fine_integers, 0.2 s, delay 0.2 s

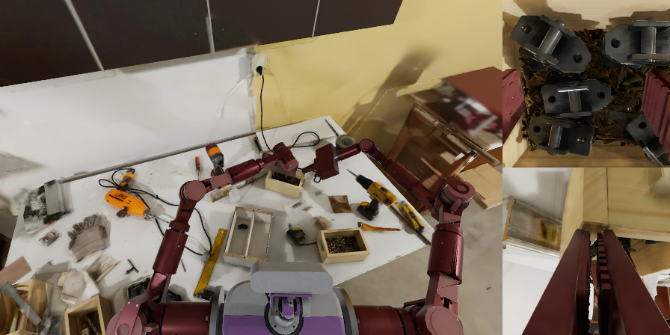R 662 -174 104, 7 74 -67, -100 10 1, 3. L 655 -54 83, 32 -11 -94, -34 -94 0, 58. Camera -104 72 1037, 64 1 -77, 2 -100 0
66208,-17402,10416,-16279,17963,7332,255,65538,-5427,8275,29931,-5255,5280,5823

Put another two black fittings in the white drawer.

66202,-17407,10418,-16285,17963,7330,256,65555,-5327,6514,29966,-5237,5296,5875
